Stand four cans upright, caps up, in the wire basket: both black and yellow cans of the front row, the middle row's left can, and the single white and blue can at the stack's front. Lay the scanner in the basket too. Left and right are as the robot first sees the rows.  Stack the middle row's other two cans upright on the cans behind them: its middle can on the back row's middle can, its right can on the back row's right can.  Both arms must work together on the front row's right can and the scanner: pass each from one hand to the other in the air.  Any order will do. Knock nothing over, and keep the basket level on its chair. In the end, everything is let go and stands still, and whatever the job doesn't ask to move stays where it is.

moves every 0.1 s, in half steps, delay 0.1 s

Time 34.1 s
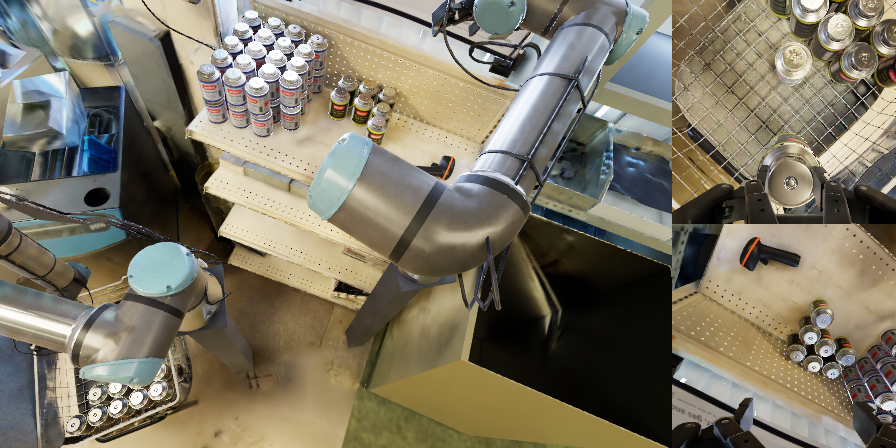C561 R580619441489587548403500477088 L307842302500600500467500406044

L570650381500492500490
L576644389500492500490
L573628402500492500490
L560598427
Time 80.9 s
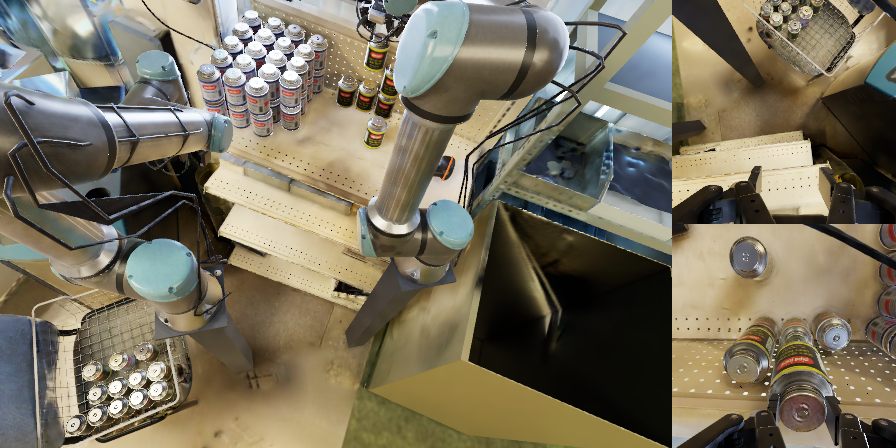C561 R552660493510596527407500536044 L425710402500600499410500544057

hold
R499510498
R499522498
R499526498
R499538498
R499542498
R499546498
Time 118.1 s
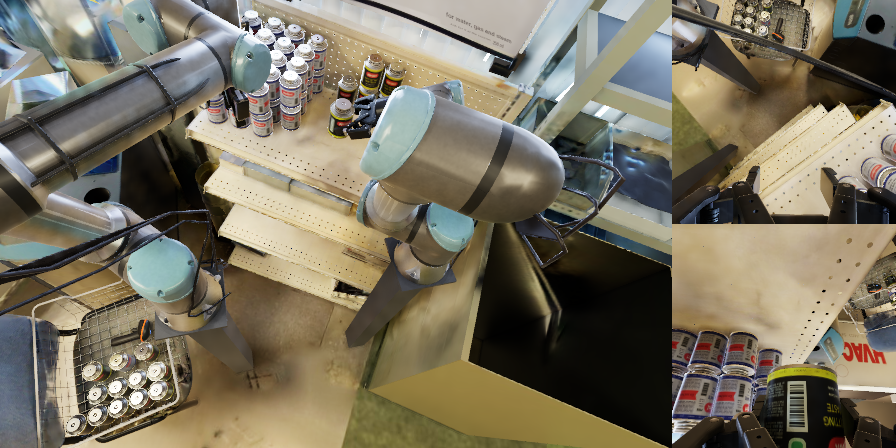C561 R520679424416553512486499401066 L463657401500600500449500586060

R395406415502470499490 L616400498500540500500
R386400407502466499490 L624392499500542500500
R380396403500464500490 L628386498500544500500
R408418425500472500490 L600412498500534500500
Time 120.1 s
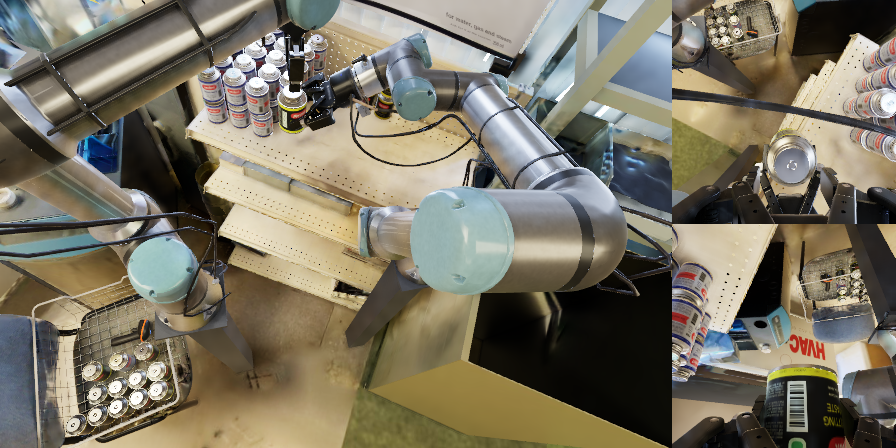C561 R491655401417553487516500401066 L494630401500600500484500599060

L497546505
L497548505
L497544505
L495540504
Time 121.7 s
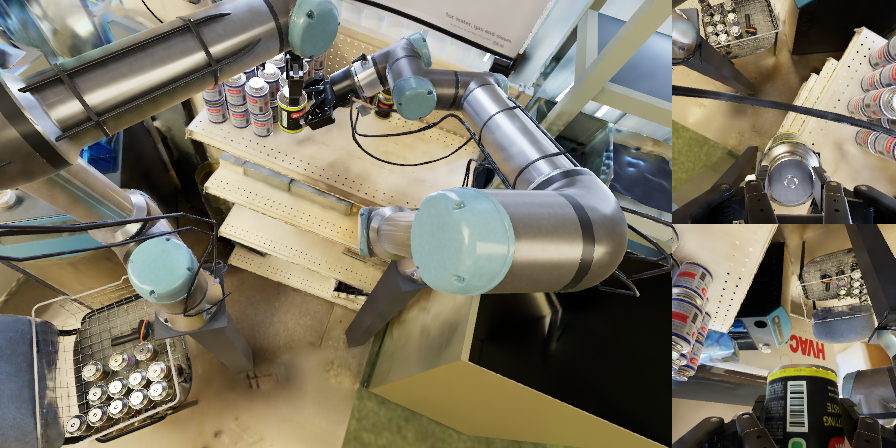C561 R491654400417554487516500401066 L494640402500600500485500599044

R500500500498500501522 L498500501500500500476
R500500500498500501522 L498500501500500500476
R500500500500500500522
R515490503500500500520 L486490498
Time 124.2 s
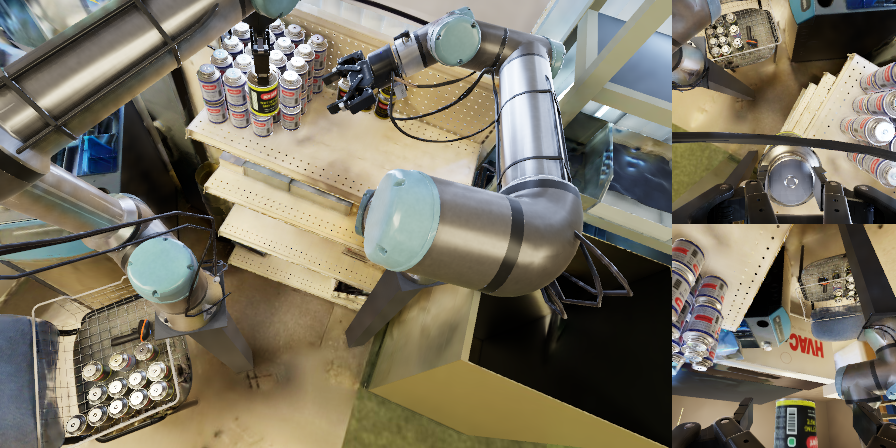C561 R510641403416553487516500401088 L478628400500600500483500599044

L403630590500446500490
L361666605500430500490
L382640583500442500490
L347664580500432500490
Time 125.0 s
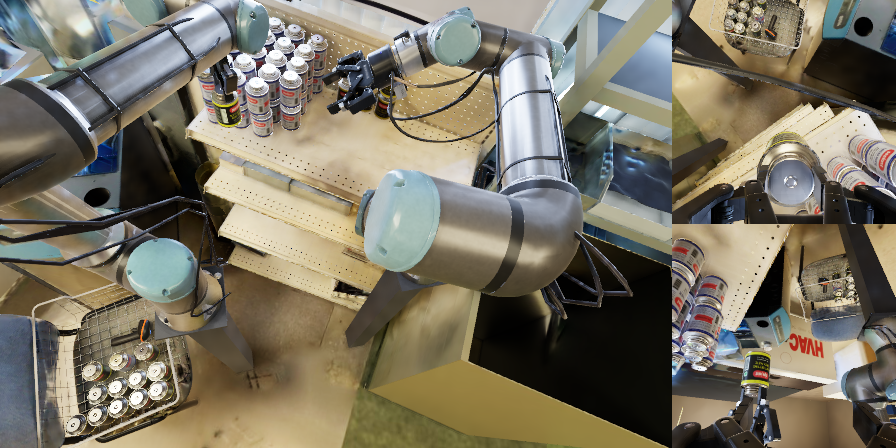C561 R509641403416553487516500401088 L449661419500600501439500579044

L304668494498428501490
L267694462497416500490
L305662460499430498490
L278682423499418498490
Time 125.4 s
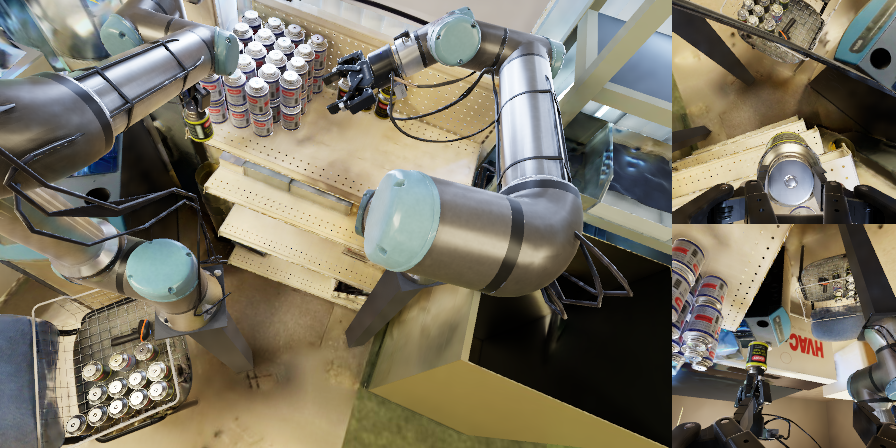C561 R509641403416553487516500401088 L422684419500600500416500554044

L340634433500440500490
L316654396500428500490
L305666356500418500490
L343636375500432500490
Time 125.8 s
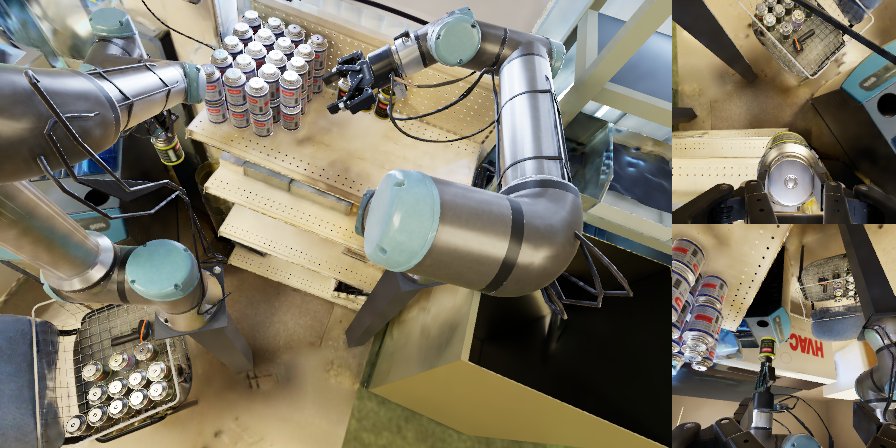C561 R509641403416553487516500401088 L402699411500600500405500531044

L340644339500424500490
L354640315499422498490
L391610346499438498490
L402606330499436498490
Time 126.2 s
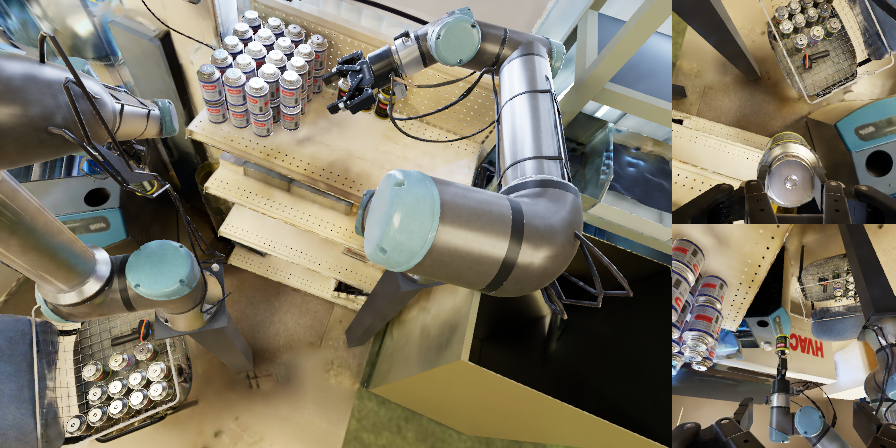C561 R509641403416553487516500401088 L382717393500600501400500500044

L419598327499438498490
L434590326500440500490
L449578339500446500490
L467558374500458500490
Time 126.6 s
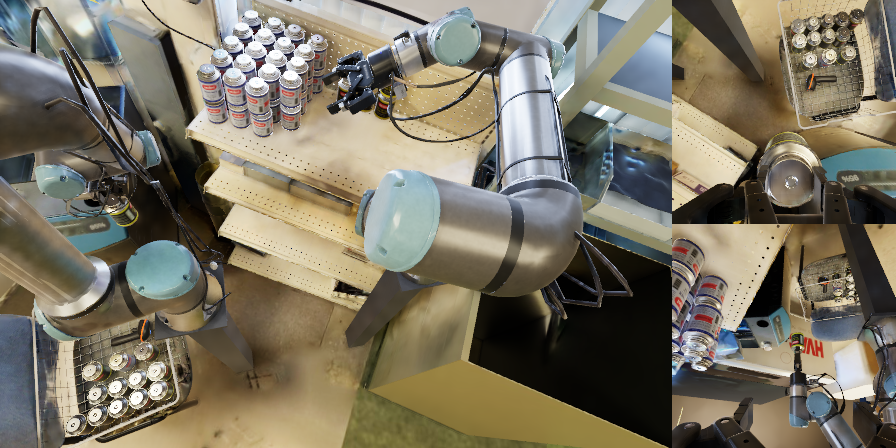C561 R509641403416553487516500401088 L370730371500600501404500471044

L482538415500472500490
L492522451499484498490
L497512474499492498490
L500506487
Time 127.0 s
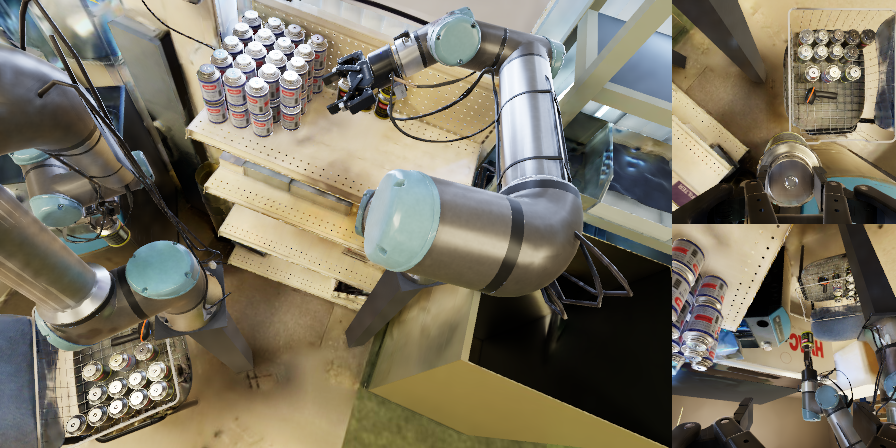C561 R509641403416553487516500401088 L368734361500600501408500460044

L501504492
L502504496
L502504496
L503504498
L503504498
L503502498
L503502498
L503502498
L503502498
L503502498
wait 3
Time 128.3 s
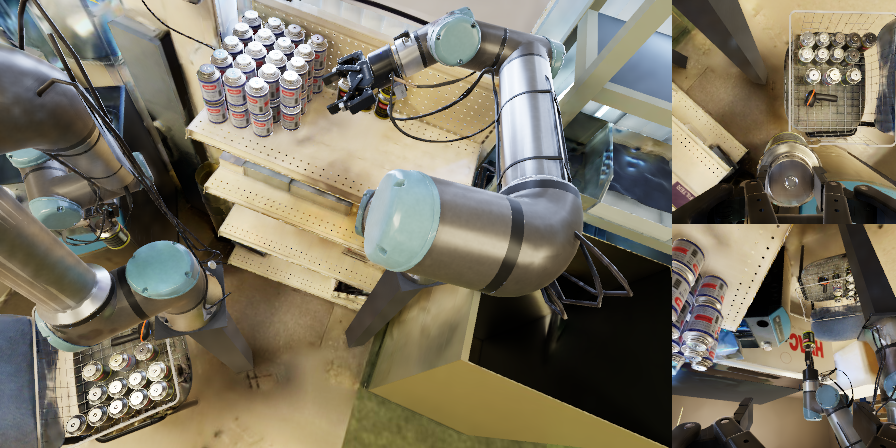C561 R509641403416553487516500401088 L368734360501600500408501460044

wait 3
L494502502498498501490
L482508509498494501490
L461516515498488501490
L434528526501478502490
L405544531501470502490
L378564535501460502490
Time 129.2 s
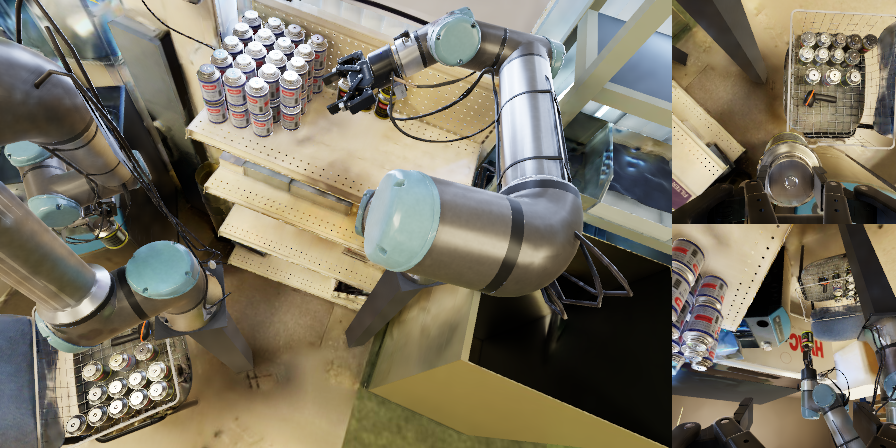C561 R509641403416553487516500401088 L363737362500600500411500454044

L350586532500452500490
L326612522500444500490
L307642507500438500490
L292672485500434500490
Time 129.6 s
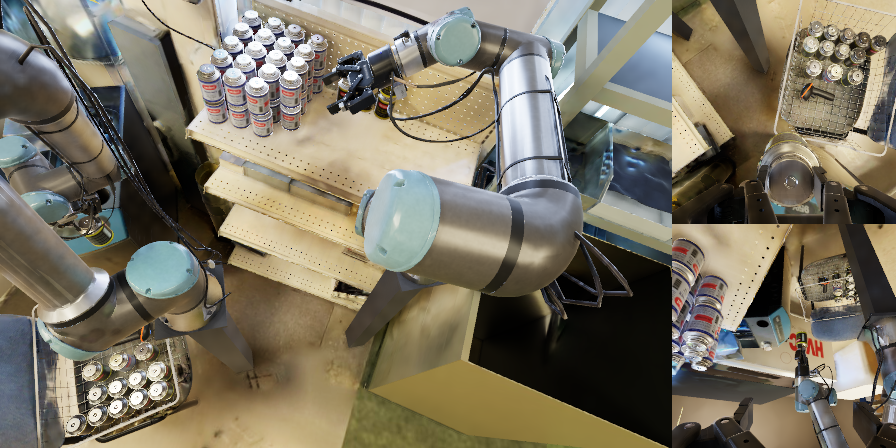C561 R509641403416553487516500401088 L348745366500600500420500440044

L337642481500448500490
L335666459501444502490
L336692434501442502490
L370658442501452502490
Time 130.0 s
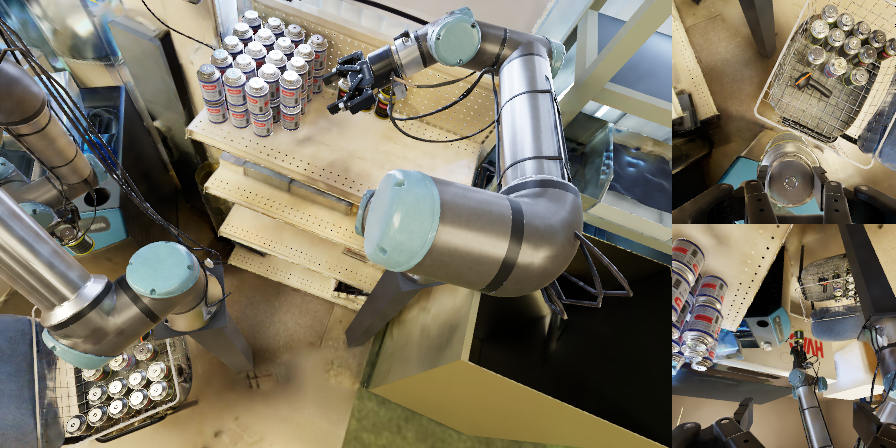C561 R509641403416553487516500401088 L326764364500600500437500422044

L365690416500446500490
L368718388500442500490
L398678402500452500490
L402710376500446500490
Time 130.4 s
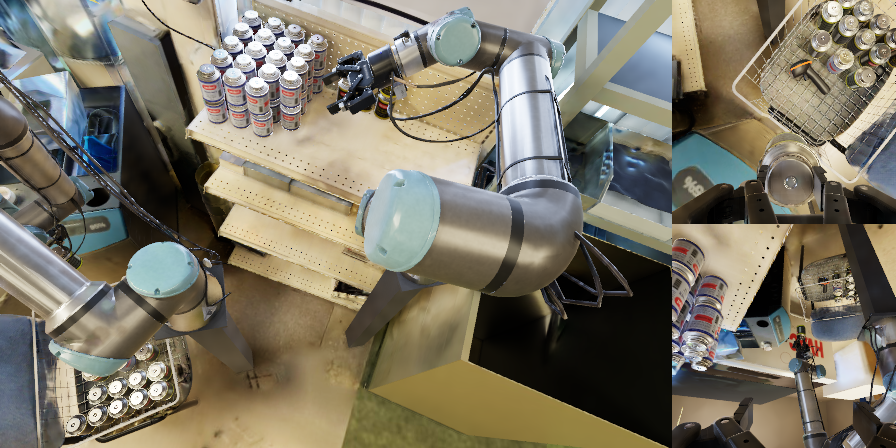C561 R509641403416553487516500401088 L309787355500600500456500410044

L416734352500442500490
L439690377500454500490
L452714355500450500490
L472726341500448500490
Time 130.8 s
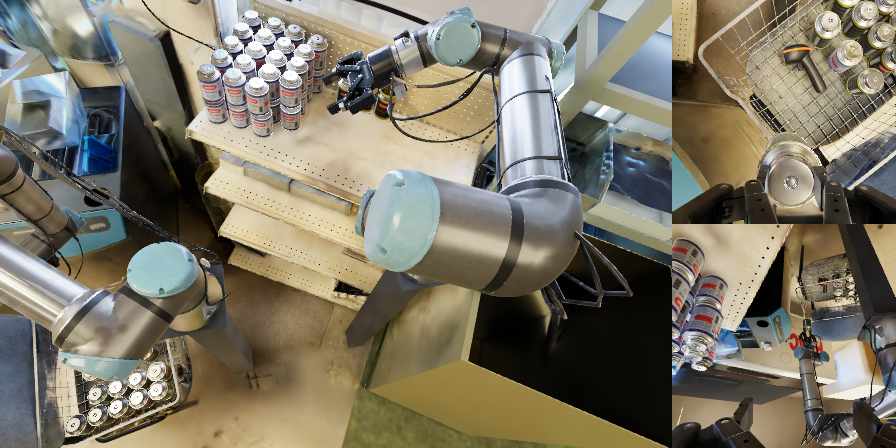C561 R509641403416553487516500401088 L298815338501600500479500402044

L482680371501458502490
L499696356501454502490
L516698352501454502490
L531706346500452500490
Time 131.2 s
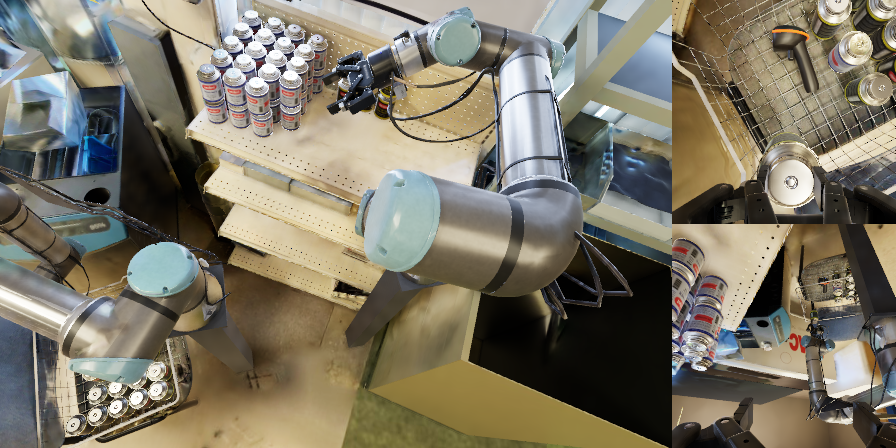C561 R509641403416553487516500401088 L296836323500600500496500400044

L529662378500464500490
L539650385500466500490
L542632398500470500490
L542616411500472500490
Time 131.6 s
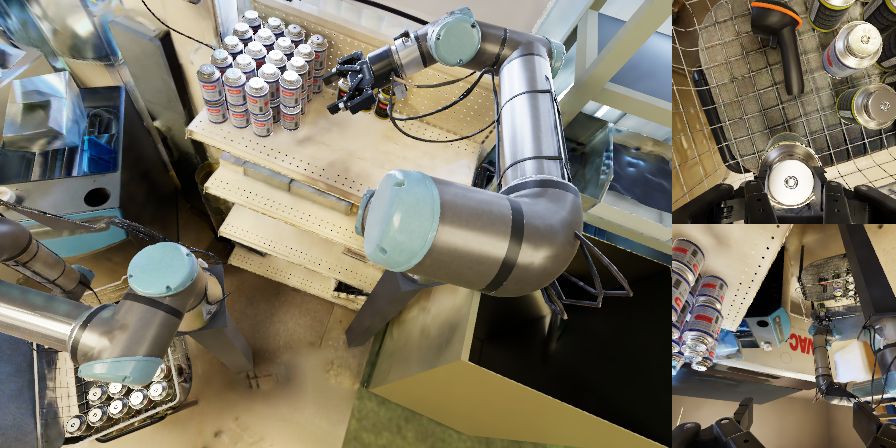C561 R509641403416553487516500401088 L301859306501600500514500401044

L537590430498478501490
L524560453498486501490
L515536470498492501490
L508518484
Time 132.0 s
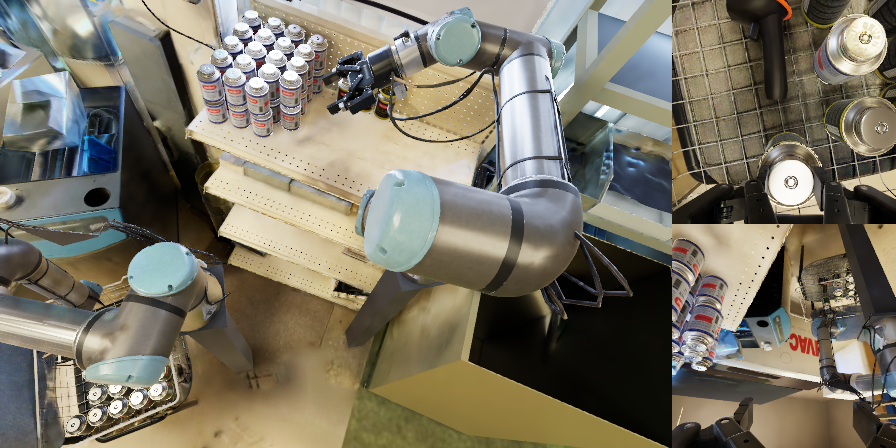C561 R509641403416553487516500401088 L305869299501600500522500403044

L503510490
L501504494
L499502496
hold
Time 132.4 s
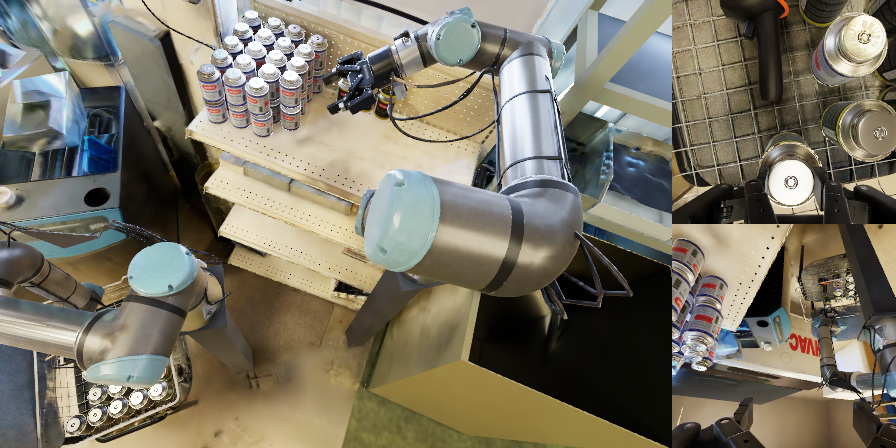C561 R509641403416553487516500401088 L305871297500600500523500403044

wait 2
L499500498500498500514
L499500498500498500513
L499476498500500500513
L500452500500500500513
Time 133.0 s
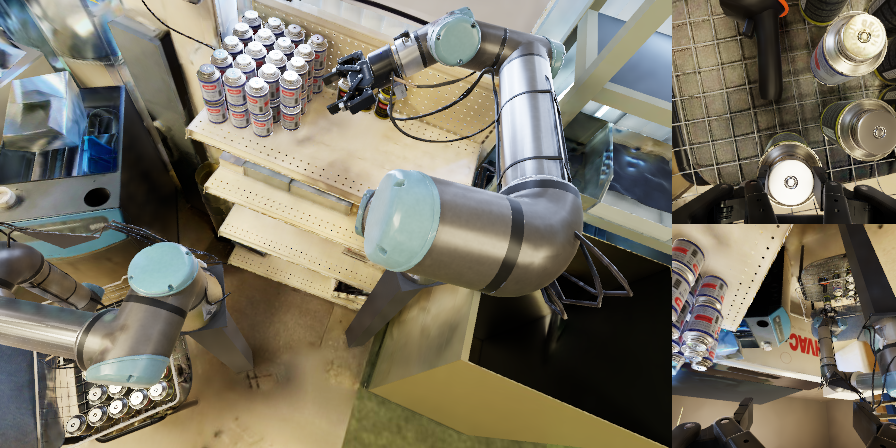C561 R509641403416553487516500401088 L305871297500600500524500403044

L500406500500500500513
L496366501
L498336501
L498318501
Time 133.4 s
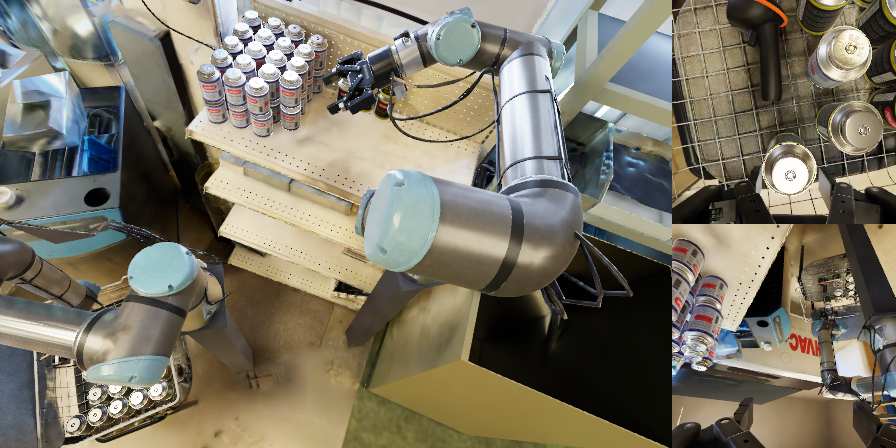C561 R509641403416553487516500401088 L305859297500600500524499403057

L498356501
L500352500
L500348500
L500332500
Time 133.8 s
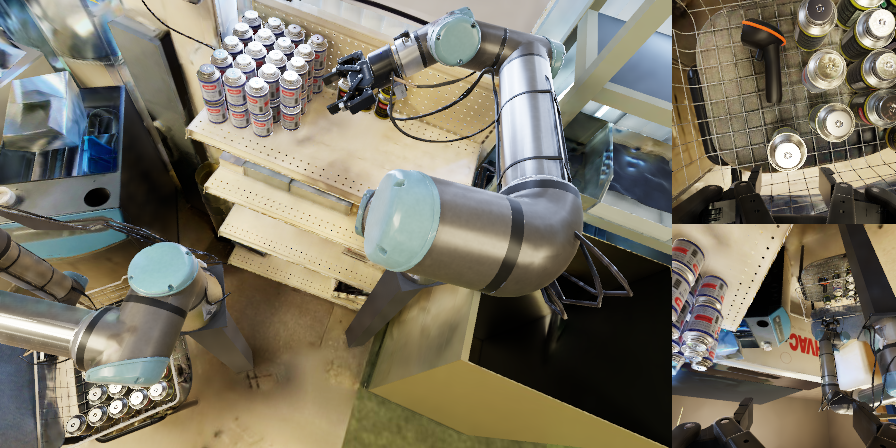C561 R509641403416553487516500401088 L305842297500600500524500403057

L500318500
L500356500
L501372502
L501384502
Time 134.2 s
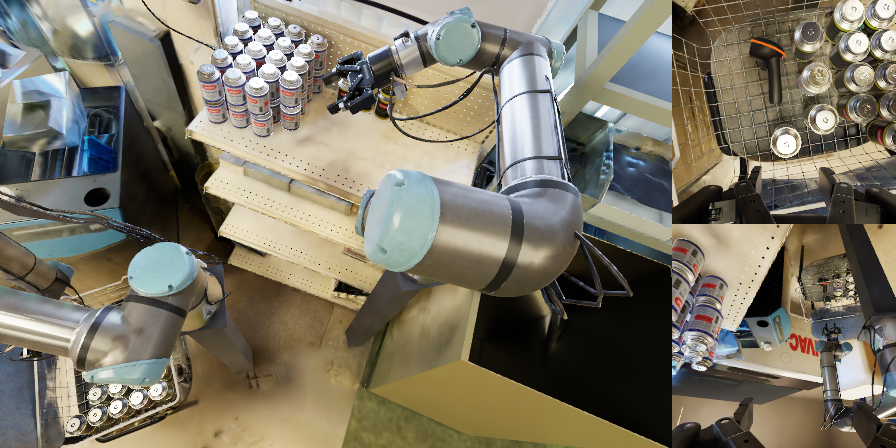C561 R509641403416553487516500401088 L305821297500600500524500403057

L501414502
L501440502
L501466502
L500482500
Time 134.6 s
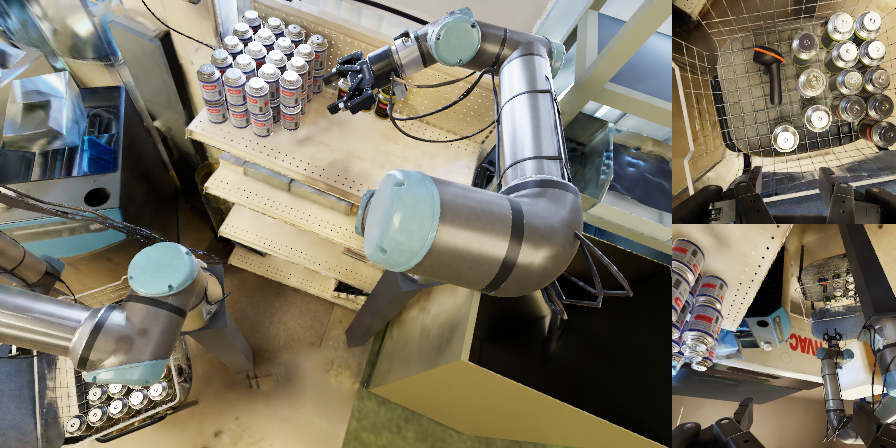C561 R509641403416553487516500401088 L305812297500600500524500403057

L500492500
hold
hold
hold
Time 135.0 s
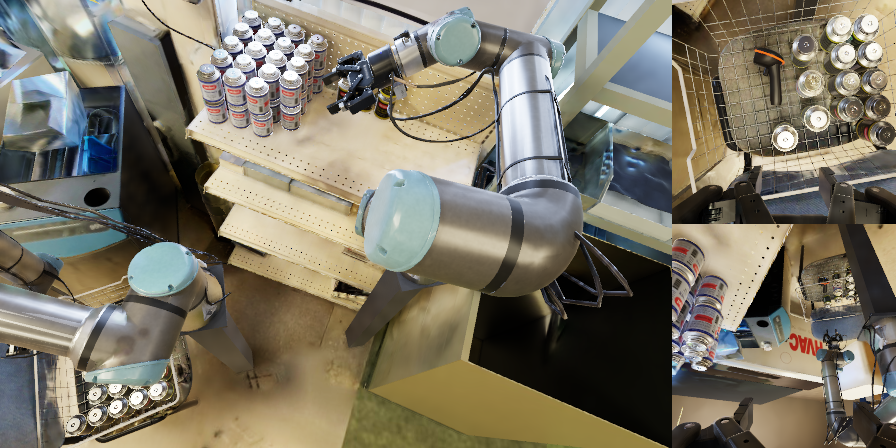C561 R509641403416553487516500401088 L305810297500600500524500403057

hold
hold
hold
hold
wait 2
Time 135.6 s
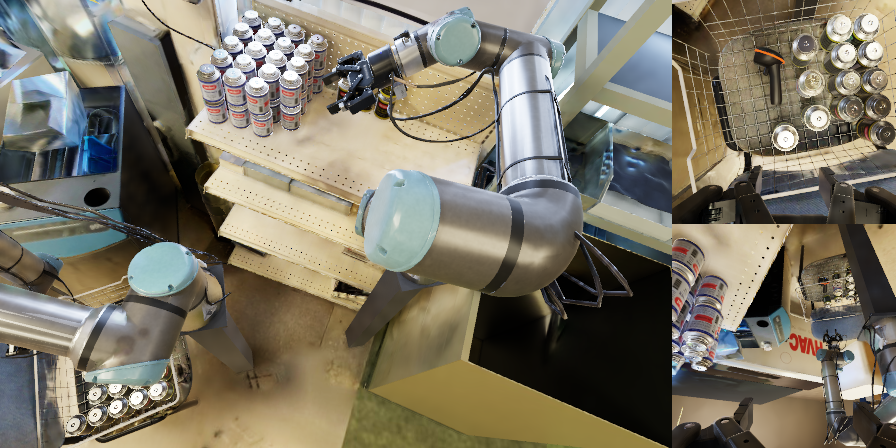C561 R509641403416553487516500401088 L305810297500600500524500403057

hold
hold
hold
hold
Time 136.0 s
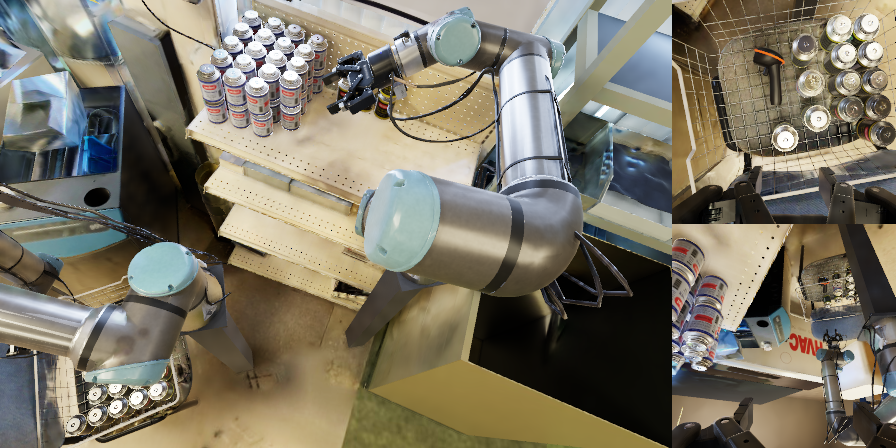C561 R509641403416553487516500401088 L305811297500600500524500403057

hold
hold
hold
hold
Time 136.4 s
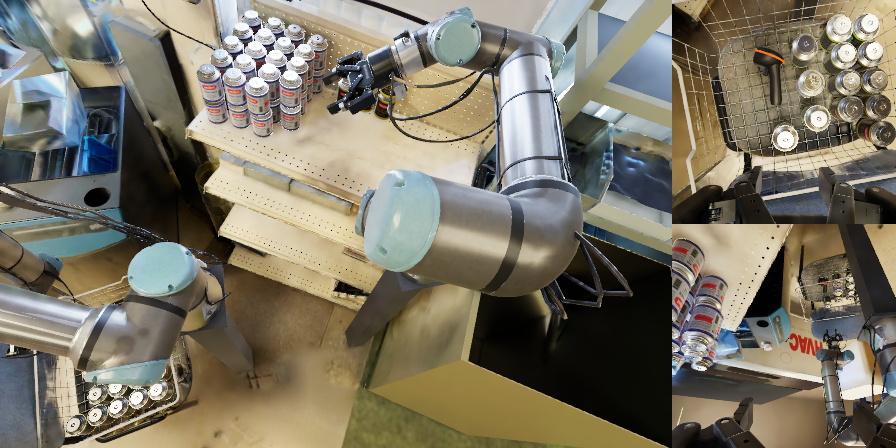C561 R509641403416553487516500401088 L305811297500600500524500403057

done
